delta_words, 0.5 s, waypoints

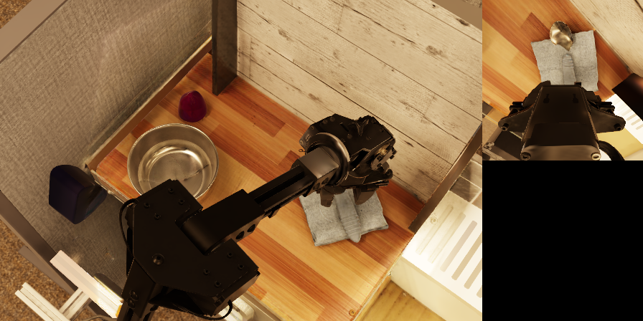R 126 774 313, -3 100 0, 100 3 9, 30. Camera 843, 0 91 42, 100 0 0

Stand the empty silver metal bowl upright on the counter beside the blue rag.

R left 147 up 1 away 16 tipaway 2 cw 31 tipleft 10 close 5
